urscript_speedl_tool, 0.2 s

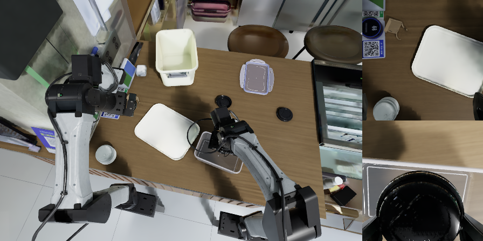R 144 769 259, 8 98 18, 95 -2 -30, 71. L -219 554 339, 9 87 48, 98 1 -20, 98. Camera 873, -3 90 44, 100 4 0

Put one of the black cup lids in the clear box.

speedl(in_tool([-0.024, -0.006, 0.001, -0.01, 0.00, 0.08]), a=5) # right
rq_move(88) # right
speedl(in_tool([0.000, 0.000, 0.000, 0.00, 0.00, 0.00]), a=5) # left
rq_move(2) # left
